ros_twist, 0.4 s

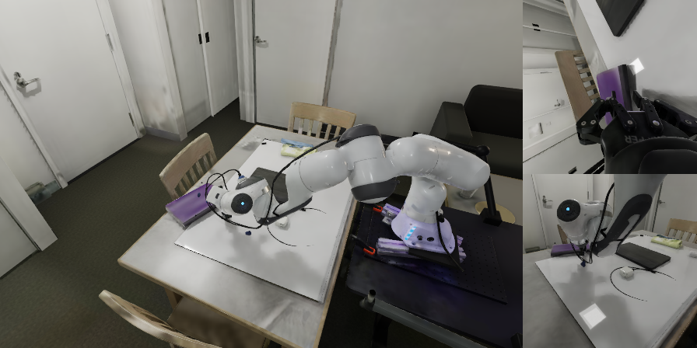R 766 187 52, 62 -49 -62, -49 38 -79, 45. Camera 221 918 884, 34 -72 -61, -91 -42 -1

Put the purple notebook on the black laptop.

twist: {linear: {x: 0.020, y: 0.088, z: -0.035}, angular: {x: 0.00, y: 0.00, z: 0.58}}
gripper: {position: 0.044}
